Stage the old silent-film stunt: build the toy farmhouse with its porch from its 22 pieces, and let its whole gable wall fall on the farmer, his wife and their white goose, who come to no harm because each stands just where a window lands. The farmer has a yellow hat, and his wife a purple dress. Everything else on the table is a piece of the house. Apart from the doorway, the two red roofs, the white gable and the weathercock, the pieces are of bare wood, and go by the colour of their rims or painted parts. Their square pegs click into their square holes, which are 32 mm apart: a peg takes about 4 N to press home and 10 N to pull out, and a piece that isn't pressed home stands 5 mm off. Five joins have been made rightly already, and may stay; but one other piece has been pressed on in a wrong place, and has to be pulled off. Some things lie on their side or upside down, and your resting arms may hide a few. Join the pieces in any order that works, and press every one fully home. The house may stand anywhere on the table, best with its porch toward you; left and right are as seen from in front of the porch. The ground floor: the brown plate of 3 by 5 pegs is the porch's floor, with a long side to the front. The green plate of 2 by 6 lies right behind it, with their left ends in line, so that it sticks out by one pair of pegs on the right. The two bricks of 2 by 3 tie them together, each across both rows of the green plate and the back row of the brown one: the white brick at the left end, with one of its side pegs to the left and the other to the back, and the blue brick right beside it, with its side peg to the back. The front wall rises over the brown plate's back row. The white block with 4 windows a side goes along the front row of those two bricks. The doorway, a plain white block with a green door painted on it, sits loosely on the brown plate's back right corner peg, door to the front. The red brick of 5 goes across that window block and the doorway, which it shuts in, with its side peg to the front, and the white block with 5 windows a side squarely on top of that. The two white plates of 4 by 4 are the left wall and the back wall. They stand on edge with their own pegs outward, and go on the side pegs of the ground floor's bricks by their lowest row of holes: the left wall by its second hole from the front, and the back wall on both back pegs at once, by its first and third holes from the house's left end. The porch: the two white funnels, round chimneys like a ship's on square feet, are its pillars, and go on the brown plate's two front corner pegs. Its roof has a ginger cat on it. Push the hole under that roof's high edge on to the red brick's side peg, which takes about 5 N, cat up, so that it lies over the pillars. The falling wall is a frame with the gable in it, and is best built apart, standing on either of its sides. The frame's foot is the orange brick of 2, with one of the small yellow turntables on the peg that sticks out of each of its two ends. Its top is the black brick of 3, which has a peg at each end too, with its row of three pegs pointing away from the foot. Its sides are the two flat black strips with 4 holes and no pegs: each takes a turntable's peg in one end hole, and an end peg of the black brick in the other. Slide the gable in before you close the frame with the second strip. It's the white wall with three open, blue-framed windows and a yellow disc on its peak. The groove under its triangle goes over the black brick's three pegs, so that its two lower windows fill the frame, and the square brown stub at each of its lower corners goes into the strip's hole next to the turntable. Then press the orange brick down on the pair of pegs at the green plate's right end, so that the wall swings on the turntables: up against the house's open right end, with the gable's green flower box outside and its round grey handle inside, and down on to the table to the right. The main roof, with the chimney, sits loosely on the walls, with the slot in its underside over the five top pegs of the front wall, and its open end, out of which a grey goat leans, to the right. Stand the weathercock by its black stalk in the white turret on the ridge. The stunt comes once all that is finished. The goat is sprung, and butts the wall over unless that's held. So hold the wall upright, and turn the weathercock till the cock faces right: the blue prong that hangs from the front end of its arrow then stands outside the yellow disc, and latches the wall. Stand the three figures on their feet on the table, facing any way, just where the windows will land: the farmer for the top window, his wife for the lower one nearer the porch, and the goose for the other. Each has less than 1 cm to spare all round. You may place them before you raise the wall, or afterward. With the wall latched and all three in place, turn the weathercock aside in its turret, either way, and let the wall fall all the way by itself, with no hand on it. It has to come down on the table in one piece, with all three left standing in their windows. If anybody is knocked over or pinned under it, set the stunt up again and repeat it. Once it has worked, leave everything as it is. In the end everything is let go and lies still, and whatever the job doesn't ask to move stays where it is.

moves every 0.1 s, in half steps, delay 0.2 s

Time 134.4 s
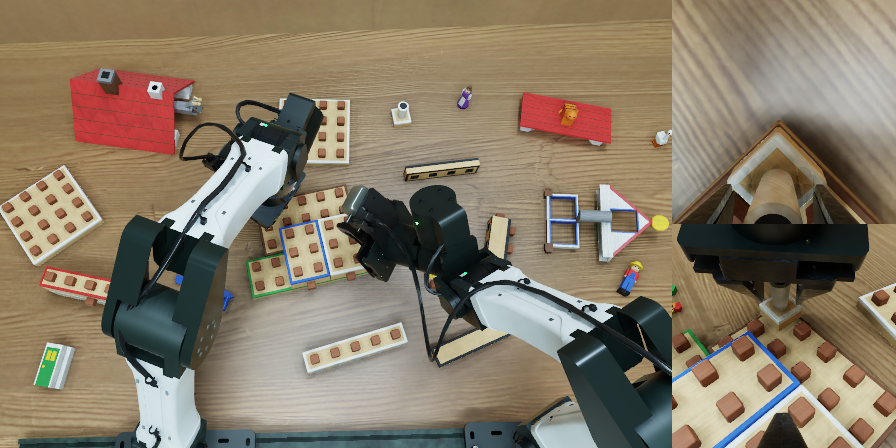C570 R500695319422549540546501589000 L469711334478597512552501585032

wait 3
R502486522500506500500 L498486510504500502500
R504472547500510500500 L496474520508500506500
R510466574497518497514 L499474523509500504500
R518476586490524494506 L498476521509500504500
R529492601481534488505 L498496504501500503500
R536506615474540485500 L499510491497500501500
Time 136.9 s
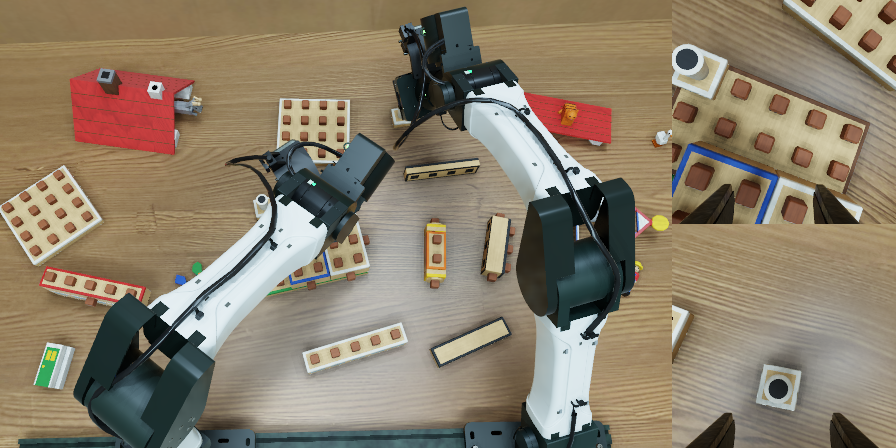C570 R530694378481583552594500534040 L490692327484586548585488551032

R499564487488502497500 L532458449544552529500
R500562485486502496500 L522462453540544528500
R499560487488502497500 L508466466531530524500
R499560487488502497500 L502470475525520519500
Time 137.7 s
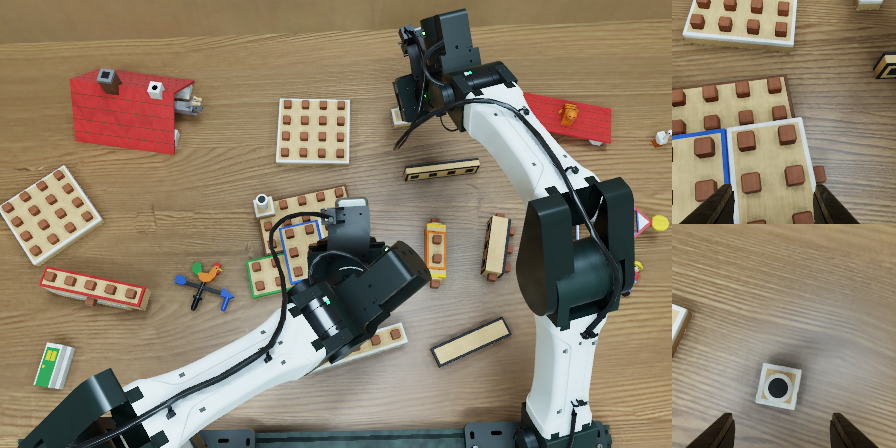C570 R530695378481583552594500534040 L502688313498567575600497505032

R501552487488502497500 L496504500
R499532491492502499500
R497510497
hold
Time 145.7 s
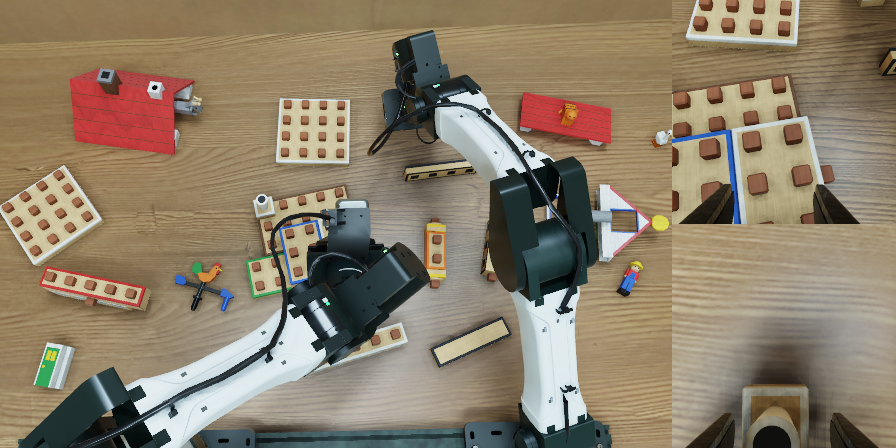C570 R529713381492587549599501515040 L501688313497566575600500504032

hold
hold
hold
R500500500500500500460
R500500500500500500460
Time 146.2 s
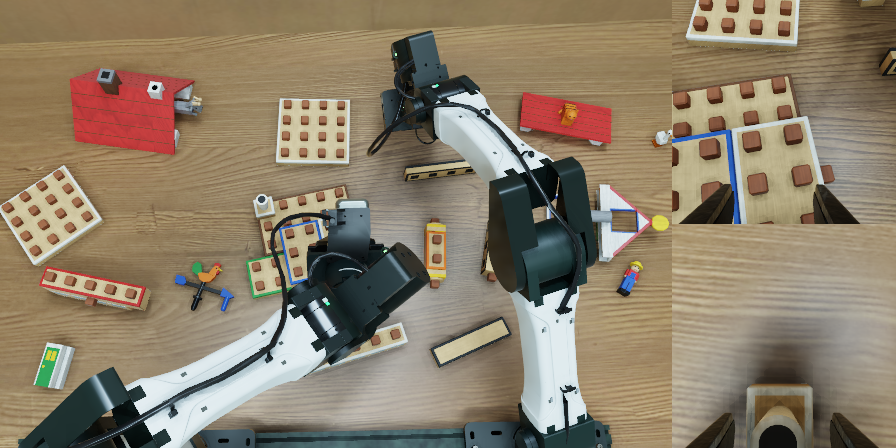C570 R529713381491587549599501516040 L501688313497566575600500504032

R500500500500500500484
R500500500500500500484
R500500500500500500484
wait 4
R492454508507496503490
R482410516514492508490
R478396510513484505490
R471384507511476505490
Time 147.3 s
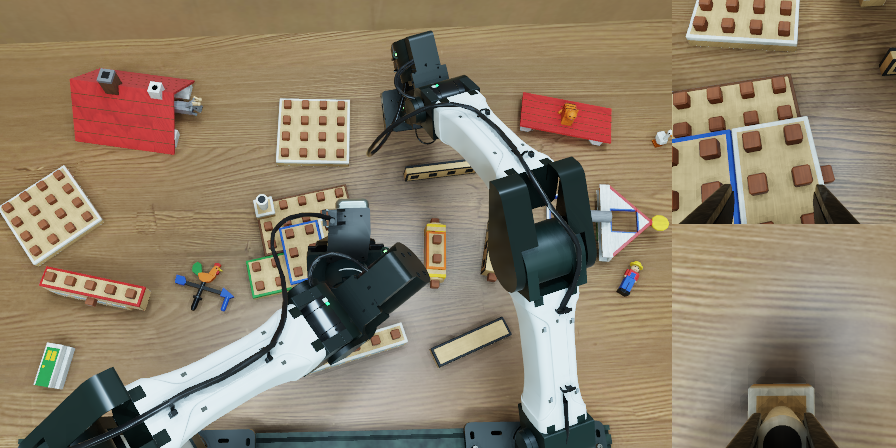C570 R529713381492587549599501516018 L501688313497566575600500504032

R460372496513462501490
R450360490513448501490
R441358475511432500490
R433358470513420501490
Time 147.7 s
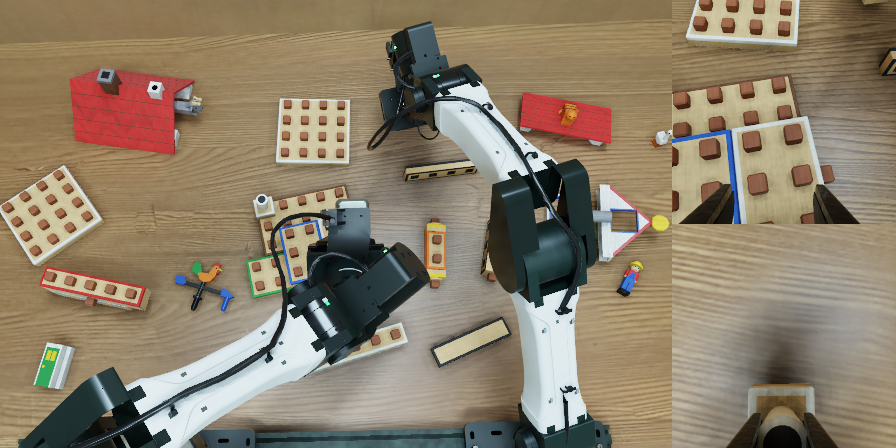C570 R527709378490590543597499525018 L501688313497566575600500504032

R430364460514412502490
R429368451514406504490
R430380445515404506490
R432388445517404511490
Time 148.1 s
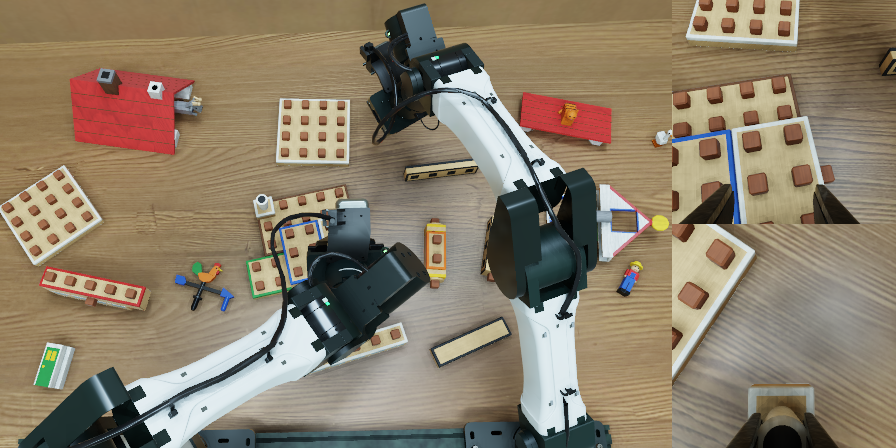C570 R520699370480593531581498558018 L501688313497566575600500504032

R436424436514404514490
R439452427510404517490
R438464424511404520490
R441472419512404524490
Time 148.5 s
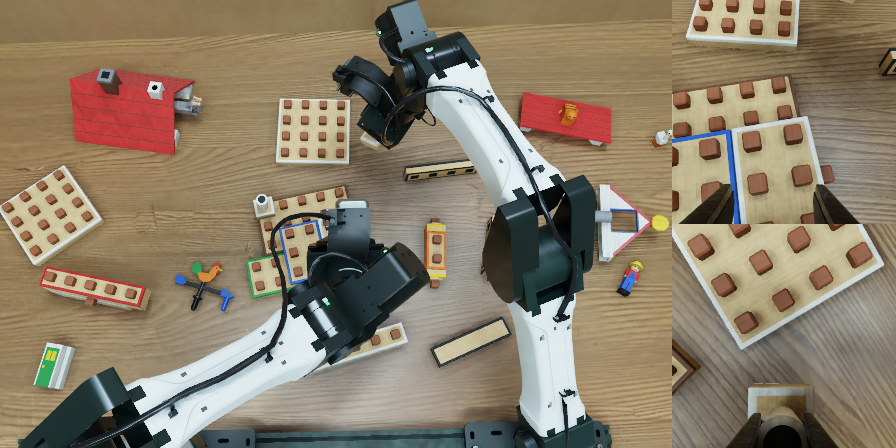C570 R512695360468594516548502588018 L501688313497566575600500504032

R445492425508410527490
R450512427505416528490
R456510445507430529490
R459512459508442527490
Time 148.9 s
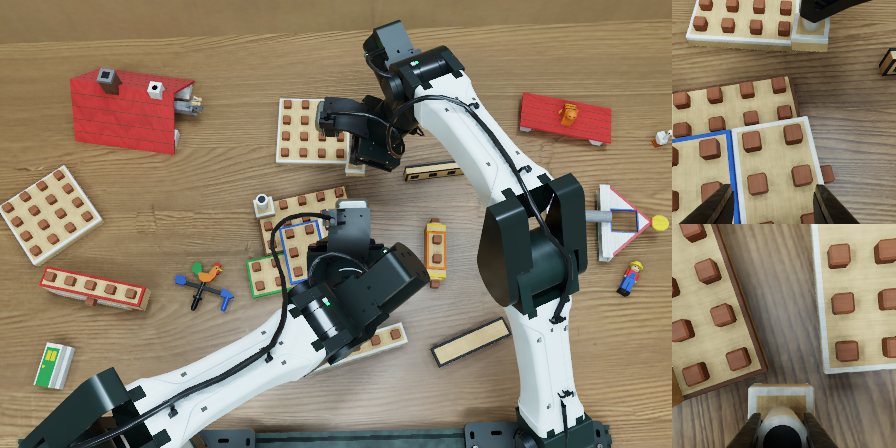C570 R505699349459591498506505600018 L501688313497566575600500504032

R466510477508460523490
R475516483505474519490
R482514486501486513490
R488506488498490510490
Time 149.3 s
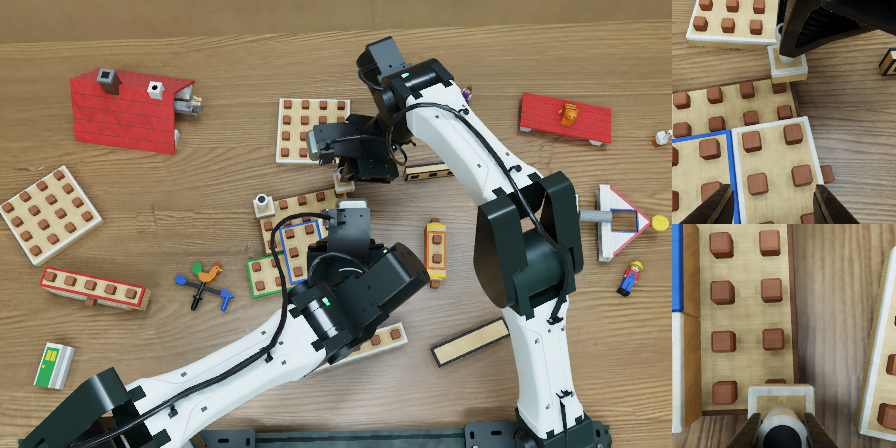C570 R501703343453588490480501598018 L501688313497566575600500504032

R492498494499496508490
R494498498498500504490
R494498498
R494496498
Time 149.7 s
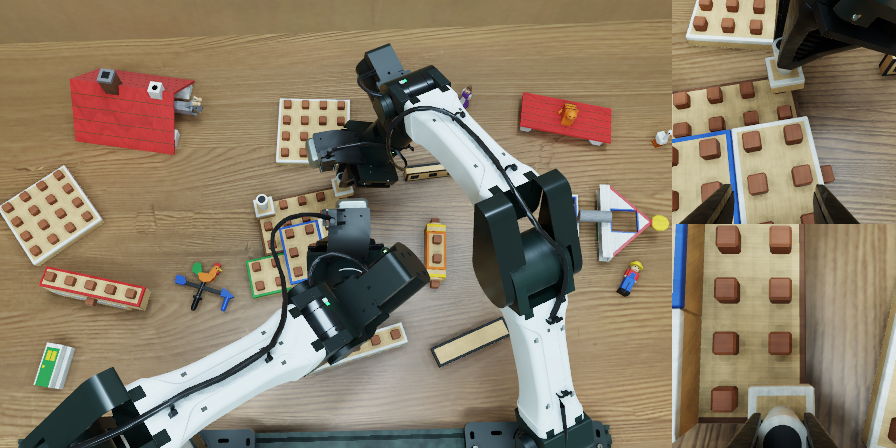C570 R501705342453587489477500597018 L501688313497566575600500504032

R494496498
R494496498
R494496498
R494496498
R494496498
R494496498
R496496498
R496496498
R496498498
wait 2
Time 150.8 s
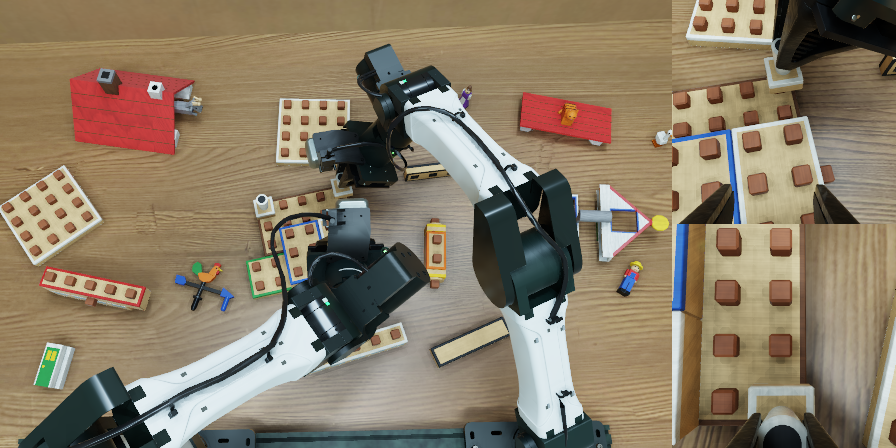C570 R500705342452587489477500597018 L501688313497566575600500504032

R496500498500500504490
R494502498501500507490
R496500494
R497494497
R502494496
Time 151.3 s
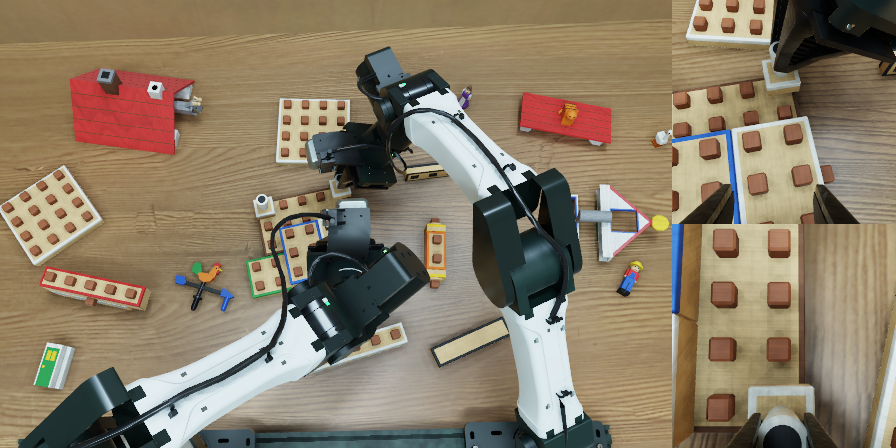C570 R500706342450586489477499597018 L501688313497566575600500504032

R503494497
R503494497
R503494497
R503494497
R503494497
R503494497
R503494497
R501478503504500502490
R498464510506500502490
R495440511511500505490
R494418515517500507490
R495434511515500506490
R497446507513500505490
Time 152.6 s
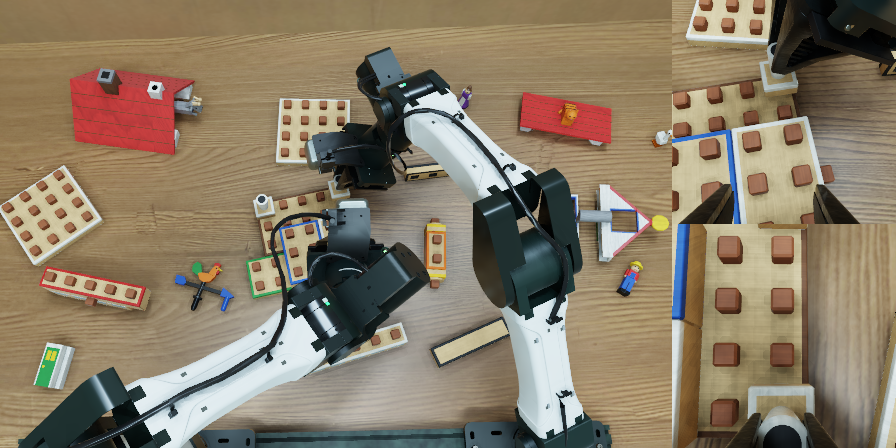C570 R499706342450586488477500597018 L501688313497566575600500504032

R498458504511500505490
R501472503507500503490
R501476503506500502490
R498478504506500502490
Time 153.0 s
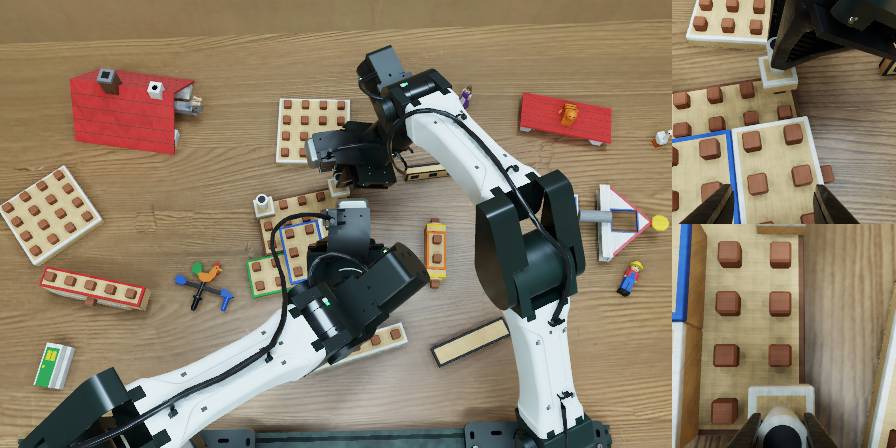C570 R499705342449585489477499597018 L501688313497566575600500504032

R498484504
R500490504504500502490
R501492503
R501492503503500499490
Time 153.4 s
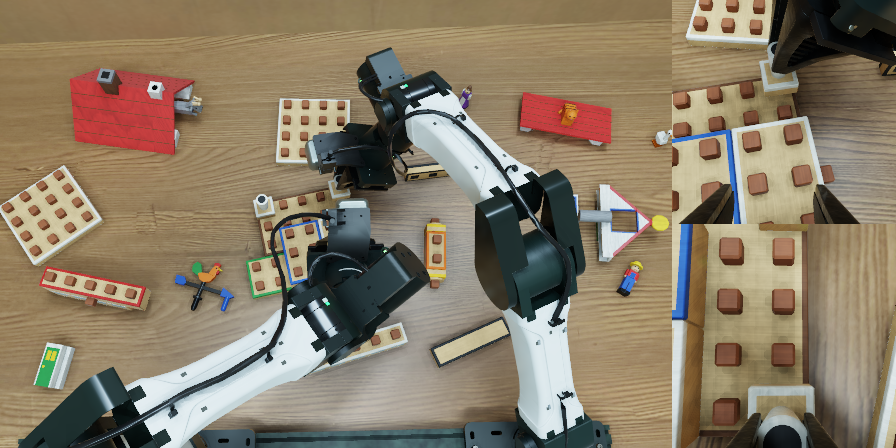C570 R500706342449585489477499597018 L501688313497566575600500504032

R501492503
R501490503
R501492503
R501492503
R501490503
R501492503
R501492503
R499492502
R501492503
R501492503
R501490503
R501492503
R501492503
R501492503
R501490503
R501490503
R501492503
R501492503
R501492503
R500490504
R501492503
R500492504
R501492503
R501492503
R501492503
R500490504
R500490506
R500490506
R500490506
R500494504
R500498504
R500496504
R500496504
R500496504
R500496504
R500496504
R498496504
R498496504
R498496504
R498496504
R498496504
R498496504
R499496502
R499496502
hold
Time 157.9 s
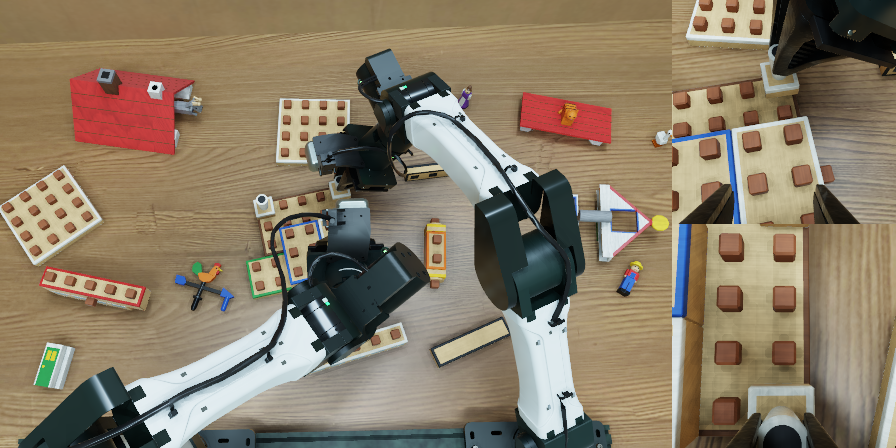C570 R500706342450586489477499597018 L501688313497566575600500504032

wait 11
R502500501
R502504501
R502504501
R503506497
R503506497
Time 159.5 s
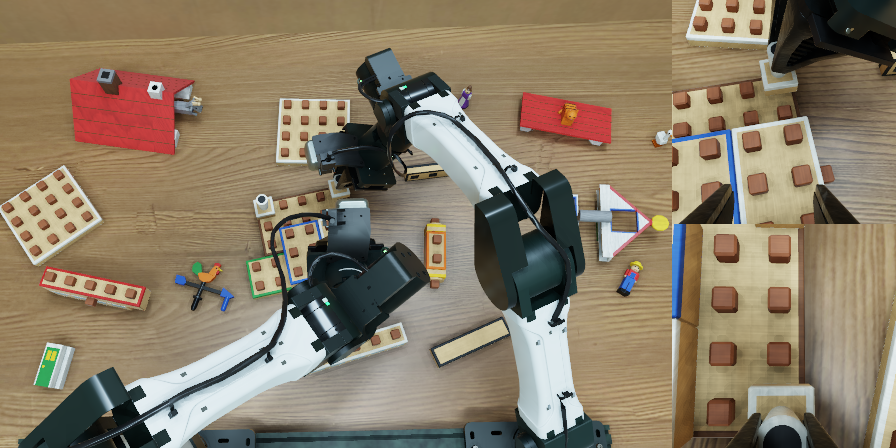C570 R499706342450586490477498597018 L501688313497566575600500504032

R504506495
R503506497
R503504497
R503504497
R503504497
R503504497
R503504497
R503504497
R503504497
R503504497
R503504497
R501504498
hold
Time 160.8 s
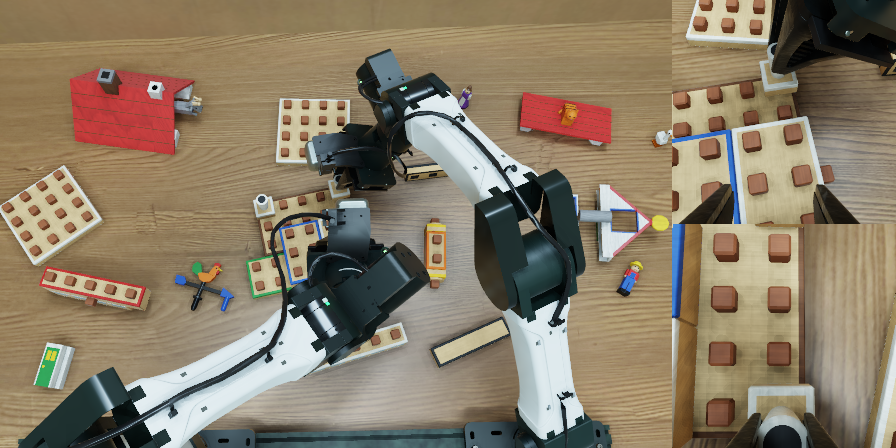C570 R500706342450586490477498597018 L501688313497566575600500504032

hold
R502502501
R503504499
R503506499
R504506500
R502504501
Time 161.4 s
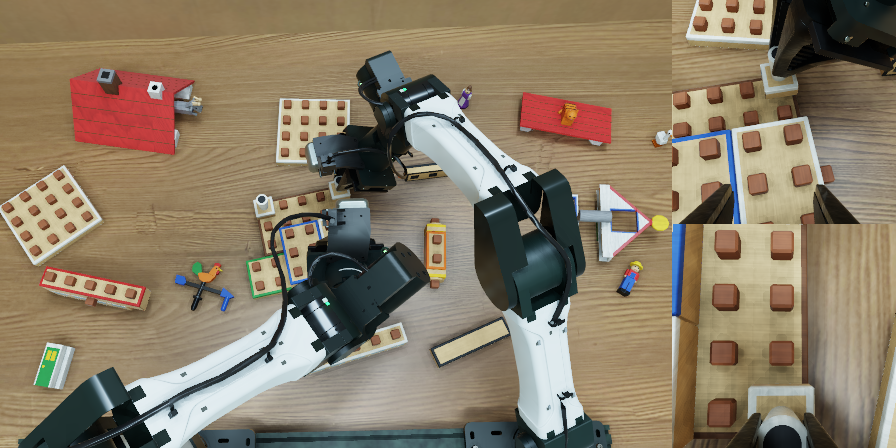C570 R500707342450586490477498597018 L501688313497566575600500504032

R499502502
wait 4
R505520498497500497490
R512534496497502492490
R513538495496502490490
R518546492495502487490
R522552490494502484490
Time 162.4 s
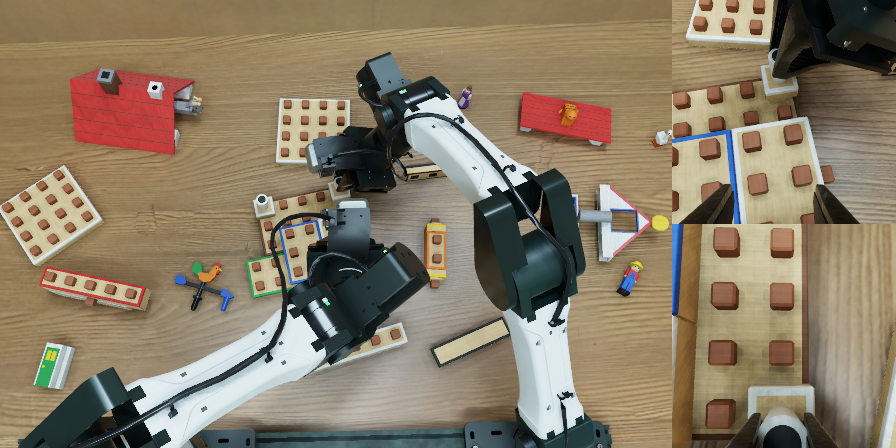C570 R500708342450586490477498597018 L501688313497566575600500504032

R524558488492502484490
R524556488492502484490
R525562487490502483490
R528566486489502480490
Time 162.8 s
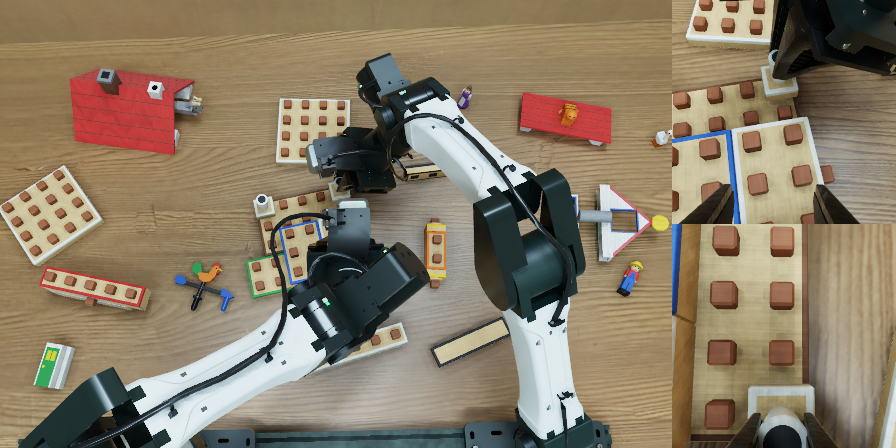C570 R500708342450586490477498597018 L501688313497566575600500504032

R530572485490502478490
R533576483488502478490
R536580482488502476490
R536578482488502478490
R536578482488502478490
R536578482488502478490
R536578482488502478490
R536576482488502478490
R536576482488502478490
R536576482488502478490
R536576482488502478490
R536576482488502478490
R532570485490502478490
R533570483490502478490
R524550488492502484490
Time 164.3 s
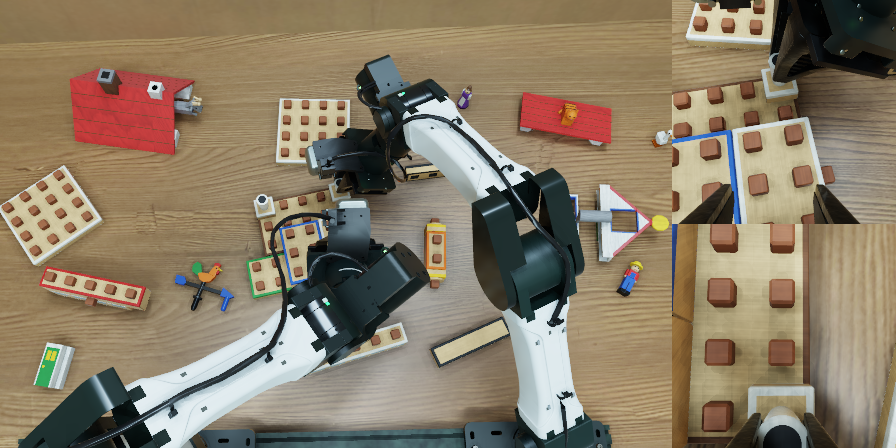C570 R500709342450586490477498597018 L501688313497566575600500504032

R516532494495500491490
R508516497498500495490
R500502500500500500490
R500502500500500500516
R503504499498500499516
R503504499499500497513
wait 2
R496498500
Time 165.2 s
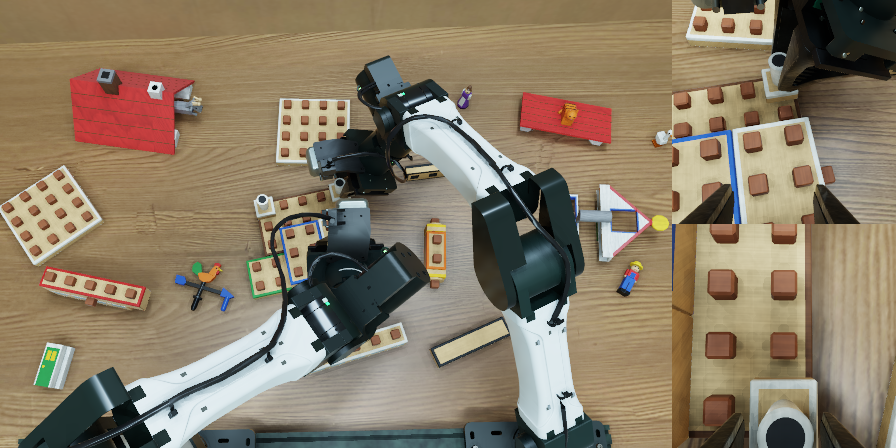C570 R501710342452587490477498597033 L501688313497566575600500504032

R494498498
R494498500
R494498500
R494498500
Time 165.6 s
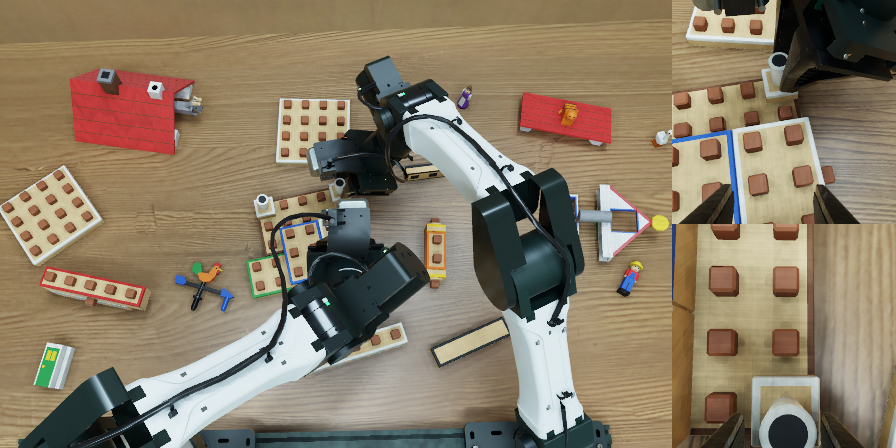C570 R501710342453588490477499597033 L501688313497566575600500504032

R494498500
R496498500
R494498500
R494498500
R494498500
R494498500
R496498500
R496498500
R494498500
R494498500
R496498500
R494498500
R496498500
R494498500
R494498500
R494498500
R494498500
R496498500
R496498500
R496498500
R494498500
R497458512507498509500 L488488502500494494500
R500418526515498517500 L475476503500490489500
R509402525515498517500 L448476511499480487500
R516390528515500515500 L430484518495472487500
R546394519511512505500 L404502518488462486500
R570402510508524497500 L389510516485456483500
R589400505505540493500 L378506512485452479505
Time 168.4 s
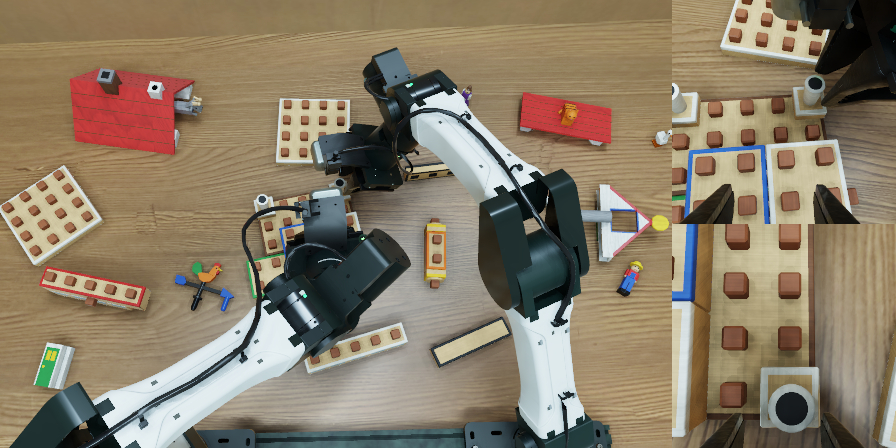C570 R503704341451586488478501598033 L492685316492567574599495516032

R605402498503552488500 L374508501485450479505
R617408490501566487500 L375512489484448476505
R624414483499574487500 L378516480485446474500
R626418479499582487500 L381516468487442473500
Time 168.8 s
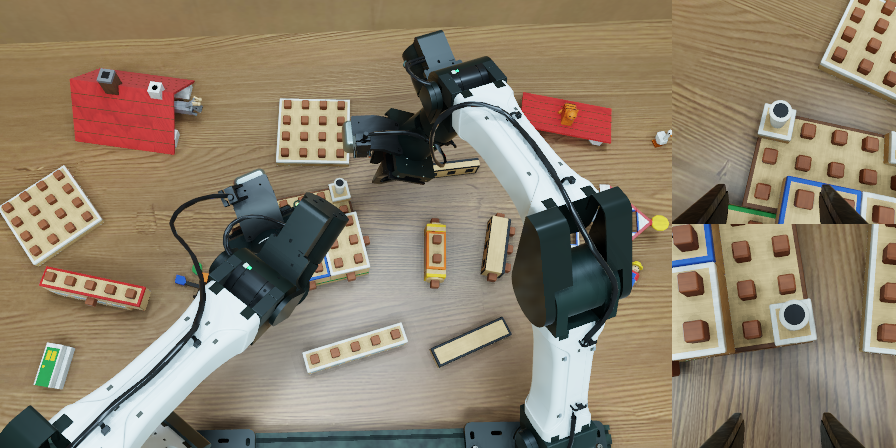C570 R516693341453588496496502600033 L471684318477573565589489543037

R626424479503586488500 L384516460487440473500
R625434466503588488500 L388516447490438472505
R624440457502590490500 L393516440491436470505
R622448447501592492500 L401514426492434468500
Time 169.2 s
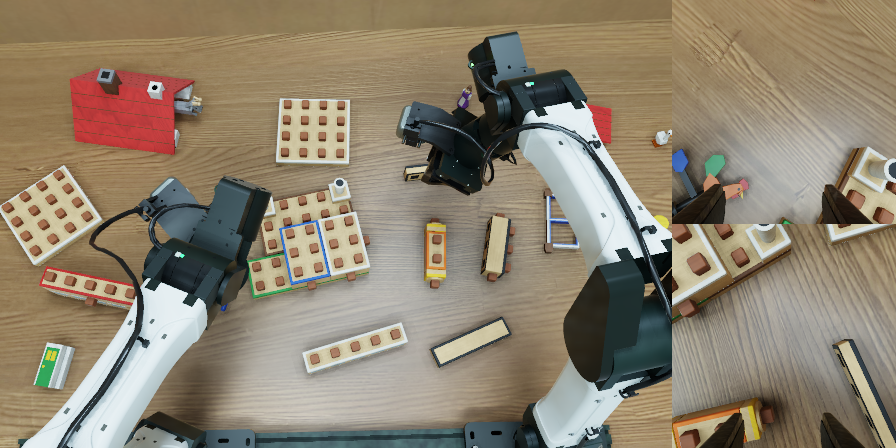C570 R535682336461591511535504594033 L448685313466580550568484572040

R620456442503594493500 L408514420494432467500
R616464436503596493500 L420516410496428468505
R611470432505596493500 L431516406497426466505
R606480427507596494500 L446516401499424467505
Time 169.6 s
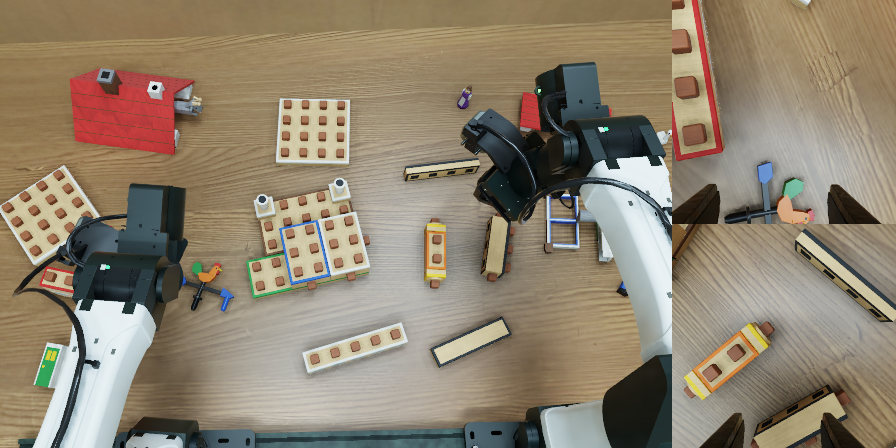C570 R553676326473593524572503569033 L429685301461587532533481592044

R604488422508596497500 L455516401499424465500
R599494420510596498500 L464520409501424466500
R592498419512596496500 L469522418503424467500
R586506419514596497500 L460524446507424468500
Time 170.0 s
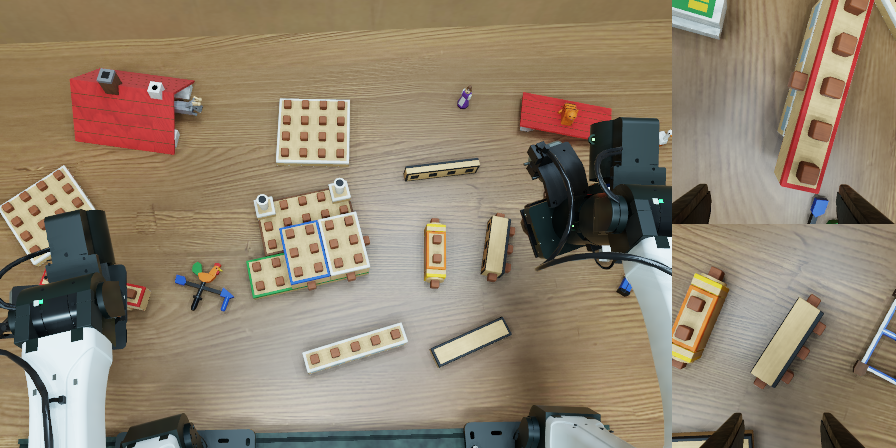C570 R568675312488594533596501529033 L417686284465592514488480597050

R581512419516594498500 L447524471509424469500
R573514429516586498500 L438536483509424469500
R564512440516576498500 L430538492512424470500
R550506458512558496500 L428542485515422474500
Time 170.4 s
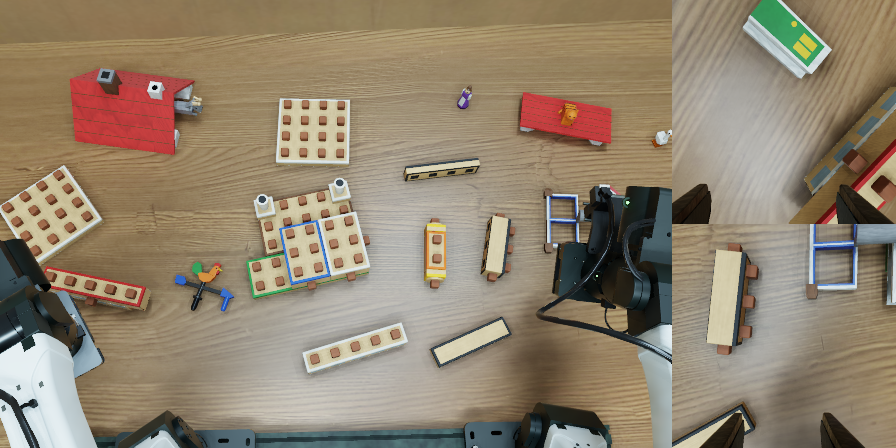C570 R579677298505592539599501484033 L408690273475597502444484581050

R538504471510544496500 L429544479515422474500
R525508487502528494500 L436548476514430476500
R515512495497516497500 L442548478515436480500
R513508499498510495500 L470554479510452480500
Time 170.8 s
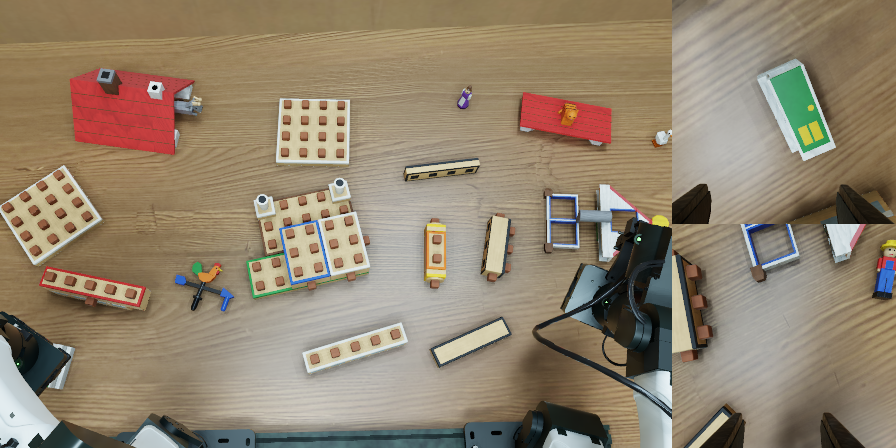C570 R584680291515591539591503459033 L396698268488599497413491549050

R513502501500506496500 L493558480508462480500
R513498501502506494500 L506546490505478483500
R513496501502504494500 L516538494504488484500
R511496500503504493500 L513524501502496490500
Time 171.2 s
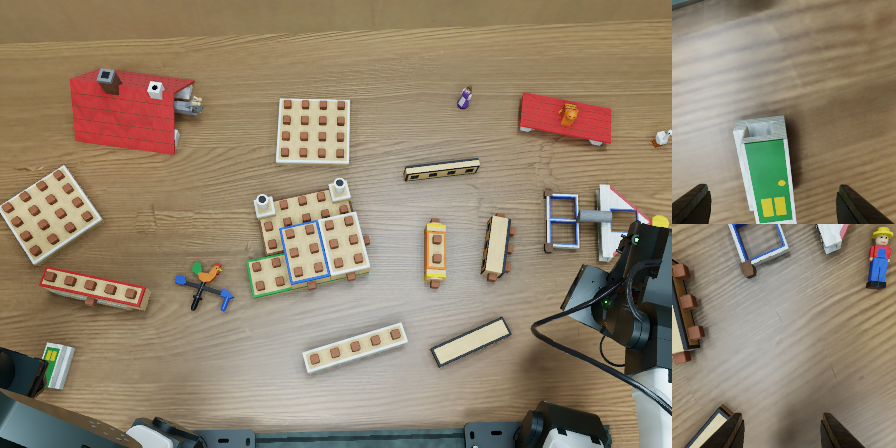C570 R585681290516592537589503455033 L389705263495600499403495525050

R511496500503504493500 L511518500501500492500
R513496501503504493500 L511516500501502492500
R511496500503504493500 L511516500501502492500
R511496500503504493500 L511516500501500492500
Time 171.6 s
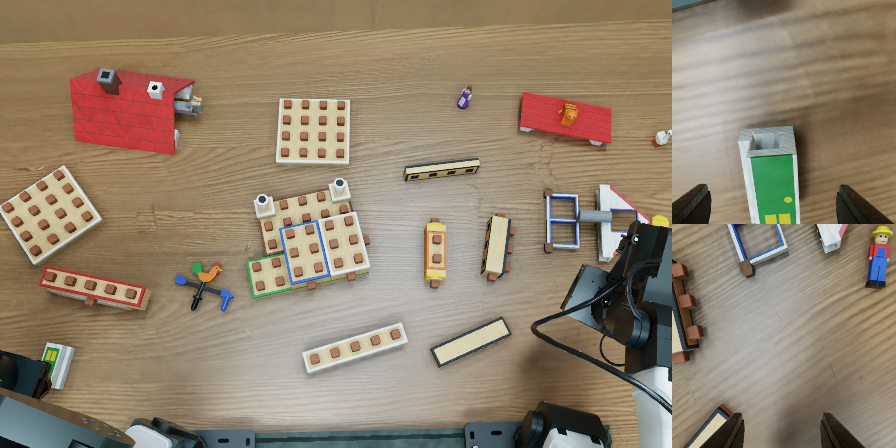C570 R585681290516592537589503455033 L389707263497600499403497523050

R511496500502504494500 L511516500501500492500
R510496502504504495500 L511516500501500492500
R510496502504504495500 L511516500501500492500
R510496502504504495500 L511516500501500492500
R510494502504504495500 L509512499501500492500
R510496502504504495500 L504506500
R509496499502504494500
R509496499502502494500
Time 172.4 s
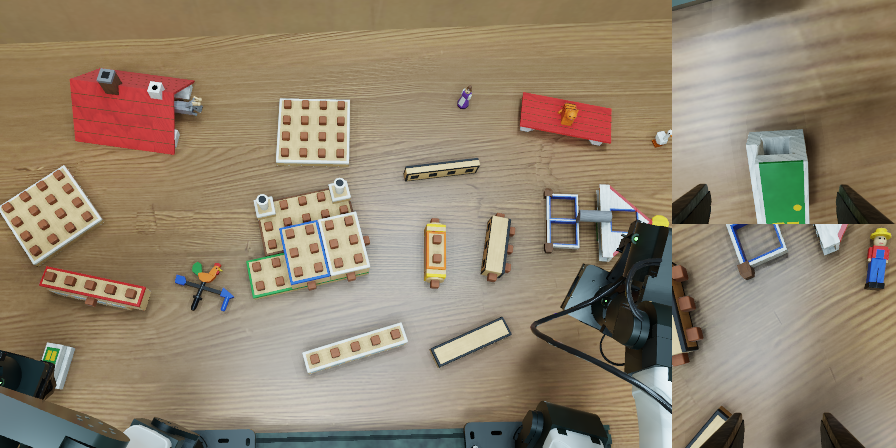C570 R585681291516591537589503455033 L390709263500600500403500522050

R509498499502504494500
R509498499502504494500
R509498499
R509498499
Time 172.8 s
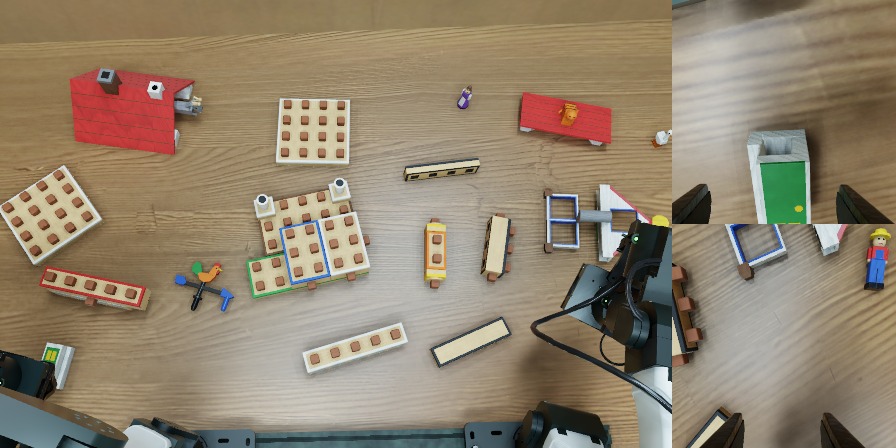C570 R585681291516591537589503455033 L391709263500600500402500522050

R507498499
R507498499
R504498500
R504498500
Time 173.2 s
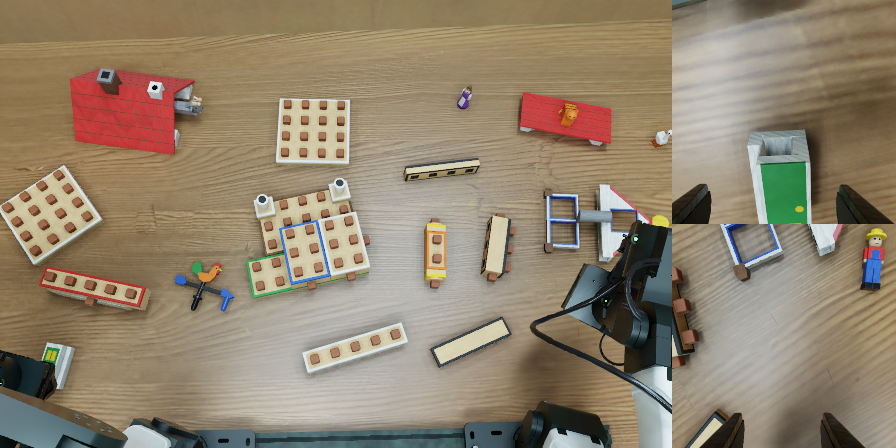C570 R586681291517591537589502454033 L391709263501600500403501523050

R504498500
R504498500
R504498500
R504498500
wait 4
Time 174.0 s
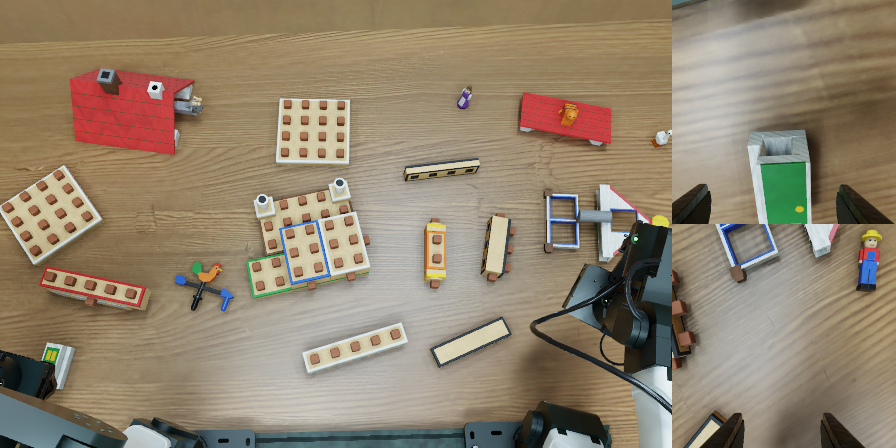C570 R586681291519591537588501453033 L391709263501600500403501523050

hold
L500506500500494500500
L500512500500488500500
L502526501500482500500
L504538500503480499500
L510536498502482496500
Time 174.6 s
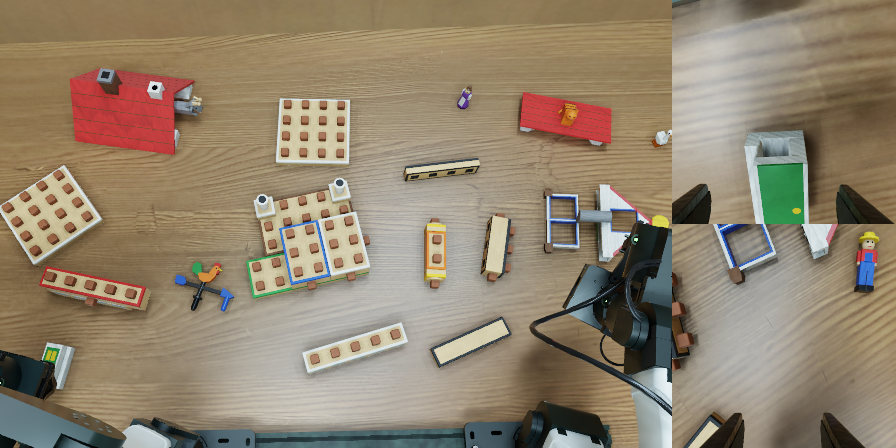C570 R587681290519591537588501453033 L390710263500600500402500521050

L510530496500486496500
L507526499499490497500
L507526499499492497500
L508524497499494497500
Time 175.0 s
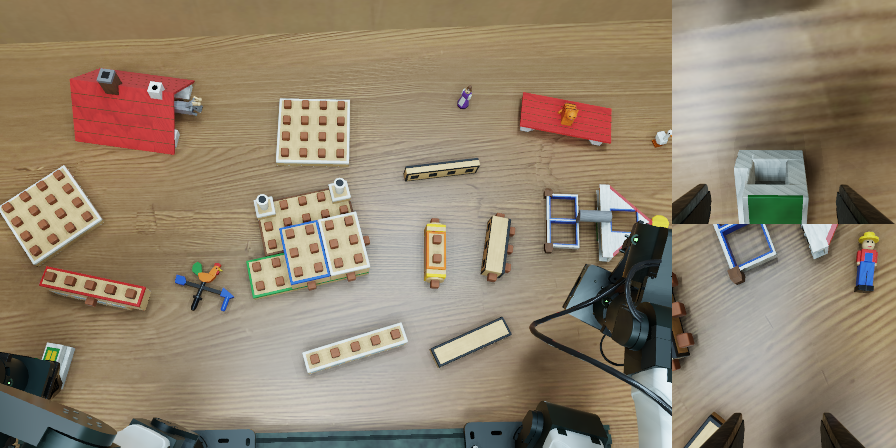C570 R587681290519591537588501453033 L390715263500600501401500515050

L508522497
L508522497
L508522497
L508516497
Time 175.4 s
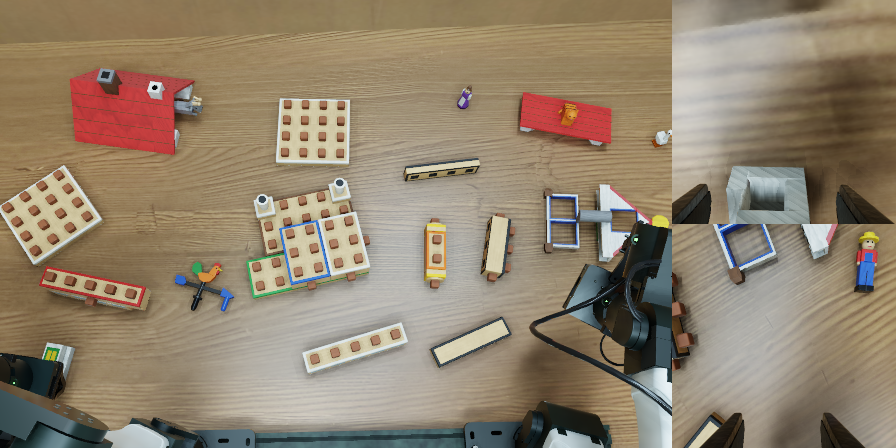C570 R587681290519591537588501453033 L390718263500600501401500514050

L508510497501498498500
L507506499500502500500
L507506499
L507504499
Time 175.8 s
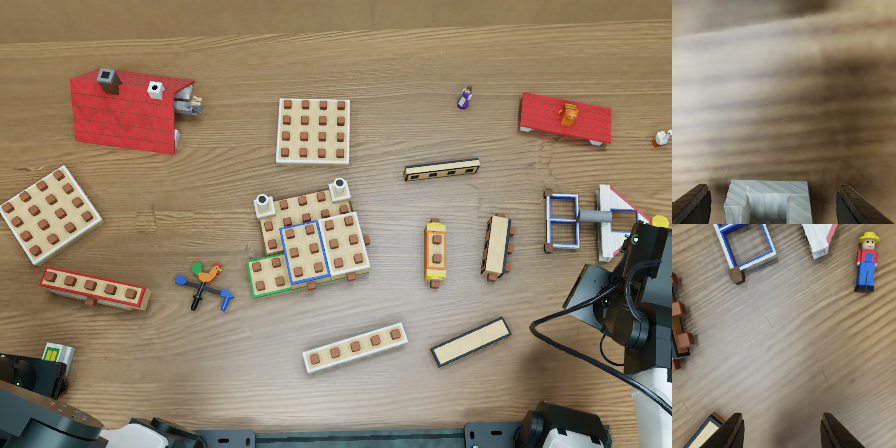C570 R587681291519591537588501453033 L390720263500600501401500514050

L505504498
L504504500
L504504500
L504504500
L506504500
L506504500
L504502500
L504502500
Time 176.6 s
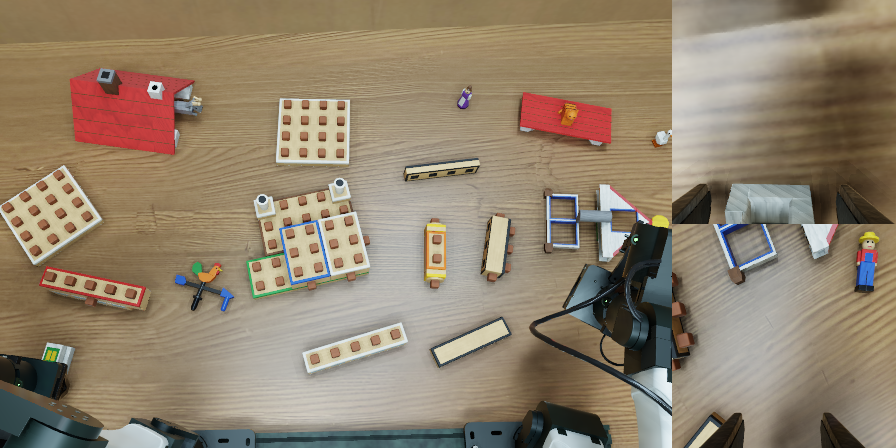C570 R587681291519591537588501453033 L390720263500600501401500514050

L504502500
L504502500
hold
hold
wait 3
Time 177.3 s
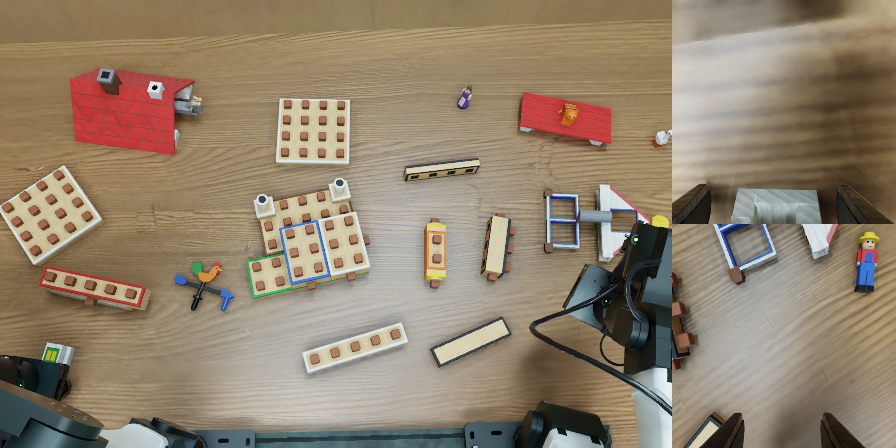C570 R587681291519591537588501453033 L391721263501600501401501514050

hold
L499498502500500500460
L497498501500500500460
L497498501500500500470
L497498501500500500470
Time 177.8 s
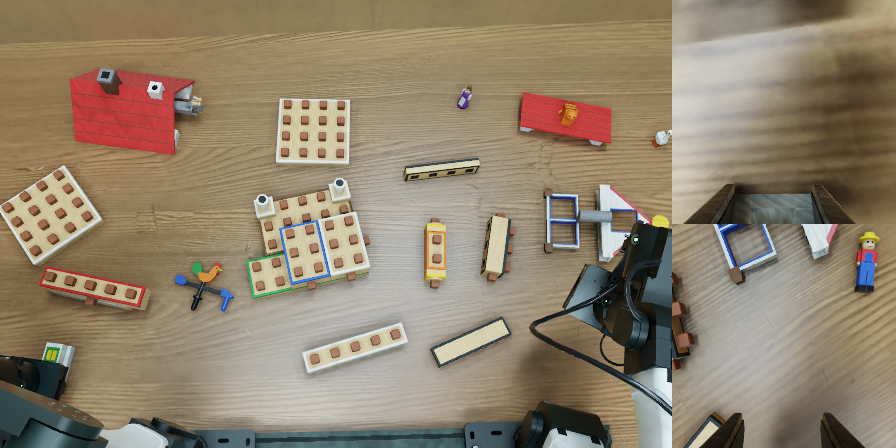C570 R587681291519591537588501453033 L391721263501600501401501514030

L497498501500500500470
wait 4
L497498501
L497498501
L497498501
L497498501
L497498501
L497498501
L497498503
L497498503
L497498501
L496498500
L496498500
L497498501
L497498503
L497498503
L497498501
L496498500
L497498501
L497498501
L497498503
L497498501
L497498501
R488484514504488502500 L484470508501498509490
R476466531508478506500 L469444513501498518490
R457460547508462508500 L489430521507504514490
